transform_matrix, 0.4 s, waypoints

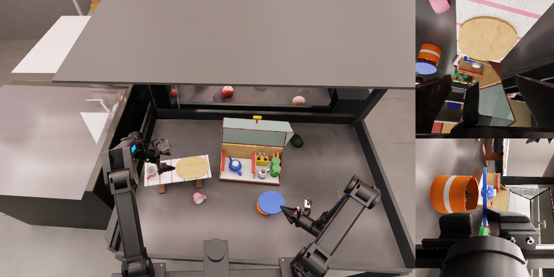R 275 -298 122, 68 69 -25, 17 18 97, 6. L 481 211 236, 15 -70 -70, 94 31 -11, 83. Camera -84 30 1219, 57 0 -82, -3 -100 -2
right matrix: -0.714 0.168 0.680 0.275 0.700 0.183 0.690 -0.298 -0.008 0.969 -0.248 0.122; gripper: 0.006
left matrix: -0.297 0.944 0.146 0.481 0.645 0.311 -0.698 0.211 -0.704 -0.113 -0.701 0.236; gripper: 0.083

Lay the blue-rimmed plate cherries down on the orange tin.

right matrix: -0.708 0.157 0.689 0.275 0.706 0.150 0.692 -0.297 0.005 0.976 -0.217 0.128; gripper: 0.000
left matrix: -0.295 0.945 0.144 0.480 0.650 0.309 -0.694 0.209 -0.700 -0.112 -0.705 0.235; gripper: 0.084
